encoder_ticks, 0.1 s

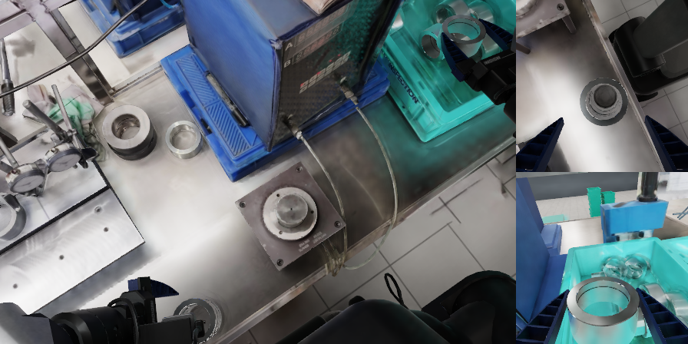R joints 55 -66 -38 -113 -47 -2 -56, 364 -579 212, 95 -16 -25, -18 -98 -5, 76. L joints -64 84 -46 -133 -67 -75 -40, 225 126 167, -17 -39 -91, -92 40 0, 93. Camera 182 -7 923, 23 -15 -96, -55 -83 0
2669,1298,1620,759,1512,2027,1411,76,1317,3006,1529,537,1291,1200,1588,93

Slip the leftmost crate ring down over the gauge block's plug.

2743,1246,1652,713,1551,1924,1413,55,1317,3006,1529,537,1291,1200,1588,94
